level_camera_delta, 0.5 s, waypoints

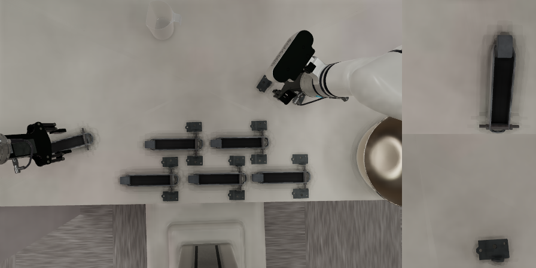R 200 672 135, -16 98 14, 56 -3 83, 30. L -313 626 0, 32 94 9, -26 0 97, 44. Camera 720, 0 100 3, 100 0 0

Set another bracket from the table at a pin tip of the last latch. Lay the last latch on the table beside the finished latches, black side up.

R480523510501499500501 L436562484501499499501
